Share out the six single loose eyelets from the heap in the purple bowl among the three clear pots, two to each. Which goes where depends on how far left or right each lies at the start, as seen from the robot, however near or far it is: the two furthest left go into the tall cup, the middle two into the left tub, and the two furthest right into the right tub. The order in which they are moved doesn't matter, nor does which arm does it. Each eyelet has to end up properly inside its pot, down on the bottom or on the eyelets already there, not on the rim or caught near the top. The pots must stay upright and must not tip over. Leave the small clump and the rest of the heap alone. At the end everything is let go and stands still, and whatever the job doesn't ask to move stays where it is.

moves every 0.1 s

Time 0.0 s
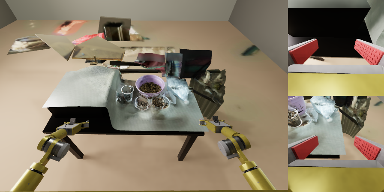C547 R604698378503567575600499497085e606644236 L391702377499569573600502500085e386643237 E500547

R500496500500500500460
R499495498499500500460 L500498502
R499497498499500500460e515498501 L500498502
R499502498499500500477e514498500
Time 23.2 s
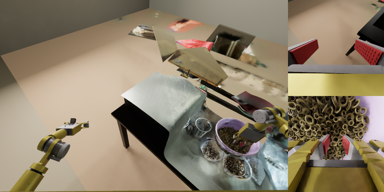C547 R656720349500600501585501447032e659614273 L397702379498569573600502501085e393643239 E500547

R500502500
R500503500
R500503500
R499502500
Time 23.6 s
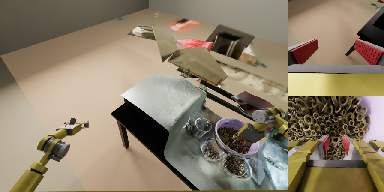C547 R656720349499600502585501447032e659615274 L397702379498569573600502501085e393643239 E500547

hold
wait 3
R500501500499501500500
R500502500
R500501500500500499478
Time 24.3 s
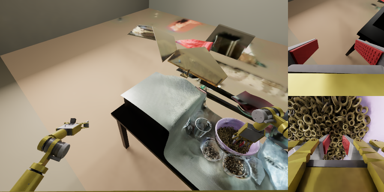C547 R656721349500600501585501447030e658615274 L397702380498569573600502501085e393643239 E500547

R500500500500500499478
R500500500500500500482
R500505494
R500499498500501500505
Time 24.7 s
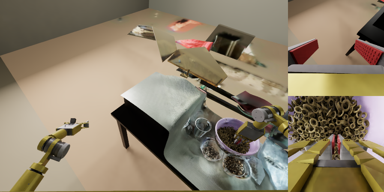C547 R656719350500600502585501447007e658614274 L397702379498569573600502501085e393643239 E500547

R500500500500500500500 B500500500
R500500500500500500500
R500503497
R500502498
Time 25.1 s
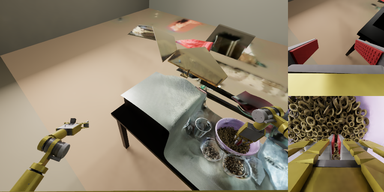C547 R656719350500600502585501447007e658615274 L397702379498569573600502501085e393643239 E500547

hold
hold
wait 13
R500500500500500500519
R500500500500500500519
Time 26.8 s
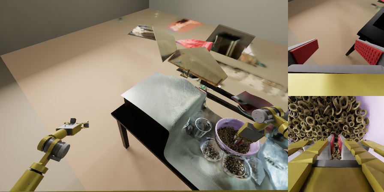C547 R656719350500600502585501447016e658615274 L397702379498569573600502501085e393643239 E500547

R500499500500500500515
R500500500500500500505
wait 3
R500500500
R499501499
R499502499499500500500
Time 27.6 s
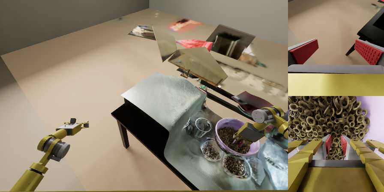C547 R656720350500600502585501447024e658615274 L397702379498569573600502501085e393643239 E500547

R499502499
R499502500
hold
hold
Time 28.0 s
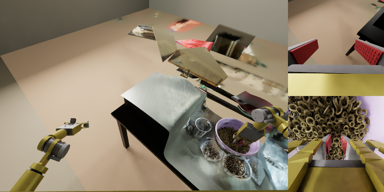C547 R656720350500600501584501446024e658615274 L397702379498569573600502501085e393643239 E500547

hold
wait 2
R500496500
R500491499500499501500
R500487500500499501509
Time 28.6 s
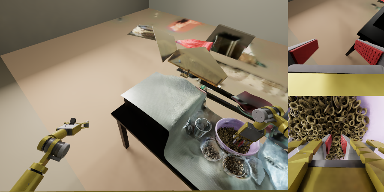C547 R655718349500600501585501447025e659614274 L397702379498569573600502501085e393643239 E500547

R501486500500500500509
R501486500500500500507
R500485501
R500491501
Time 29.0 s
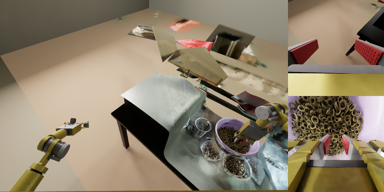C547 R655713349500600500585500448031e661613274 L397702379498569573600502501085e393643239 E500547

R501498500
R500500500
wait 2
R502503499500497500500
R502505498500495500500
